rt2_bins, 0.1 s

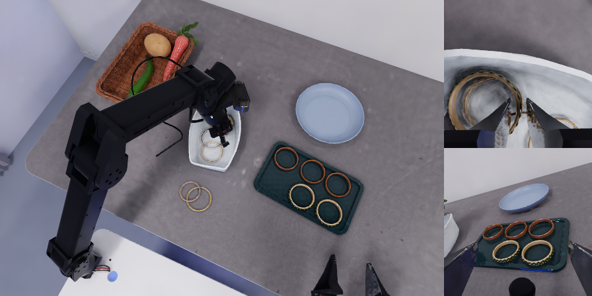R 232 -249 138, 95 27 -18, 20 -93 -32, 88. L 454 127 30, 9 -29 -95, -78 -62 12, 15. Camera 133 -7 784, 33 15 -93, 39 -92 0

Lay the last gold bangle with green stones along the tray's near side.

0 128 128 128 128 128 128 0 128 128 128 128 128 128 213
